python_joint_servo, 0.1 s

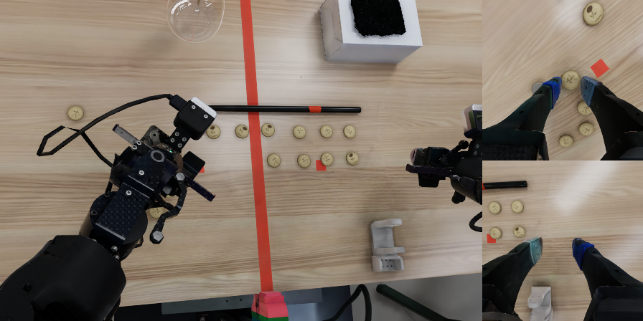R joints -6 40 -10 92 41 -13 -48, 287 -262 93, 49 -3 -87, -6 -100 0, 33. L joints -28 -36 60 68 -43 -7 36, 305 141 30, 32 -25 -91, -62 -79 0, 24. Camera 151 201 701, 20 -24 -95, -6 -97 23
right.servo_j([-0.105, 0.703, -0.174, 1.602, 0.714, -0.231, -0.831])
right.gripper.move(0.033)
left.servo_j([-0.491, -0.624, 1.051, 1.191, -0.756, -0.130, 0.634])
left.gripper.move(0.024)

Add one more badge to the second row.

left.servo_j([-0.482, -0.597, 1.055, 1.244, -0.756, -0.056, 0.674])
left.gripper.move(0.012)
